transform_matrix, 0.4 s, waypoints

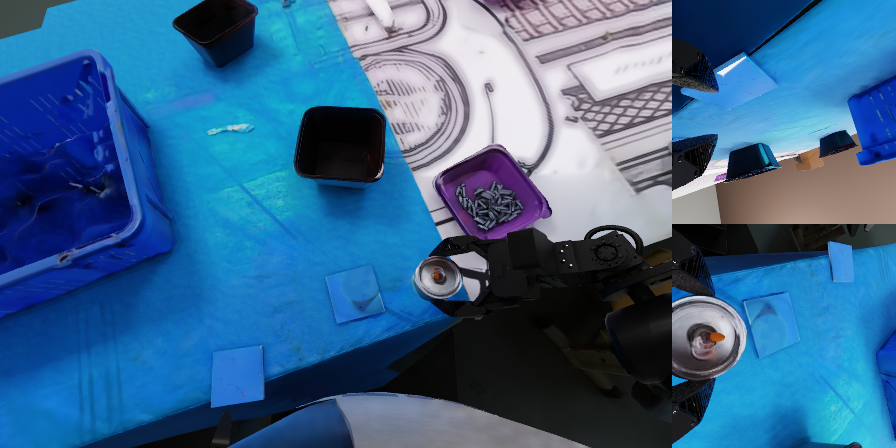R 240 -96 83, 0 71 -71, 100 0 0, 76. L -9 253 57, 96 -3 -28, 25 -34 90, 42. Camera 145 40 649, 32 7 -94, 5 -100 -6
right matrix: 0.000 1.000 -0.001 0.240 0.708 0.000 0.706 -0.096 0.706 -0.001 -0.708 0.083; gripper: 0.076
left matrix: 0.121 0.254 0.960 -0.009 0.938 -0.345 -0.027 0.253 0.324 0.904 -0.280 0.057; gripper: 0.042

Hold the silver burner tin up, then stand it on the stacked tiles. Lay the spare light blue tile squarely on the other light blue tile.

right matrix: 0.000 1.000 -0.001 0.240 0.708 0.001 0.706 -0.096 0.706 0.000 -0.708 0.083; gripper: 0.035
left matrix: -0.013 0.162 0.987 -0.027 0.980 -0.195 0.045 0.248 0.200 0.967 -0.157 0.043
